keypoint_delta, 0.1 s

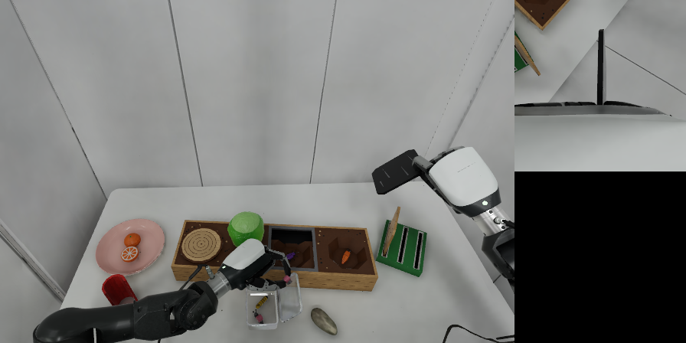R 351 462 504, -25 65 72, -63 -67 39, 6, tips -56 140 170, -51 168 164, -41 122 106, -58 127 97, -85 124 93. L 62 703 383, 78 62 -14, 46 -41 79, 13, tips -6 136 183, -6 169 178, 5 124 115, 24 129 113, 45 130 116. Camera 834, -1 68 74, 100 1 0

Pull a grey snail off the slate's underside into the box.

R501523500531503502535516498t500500500i500500500 L498498490472533489476523507t500499500i500500500
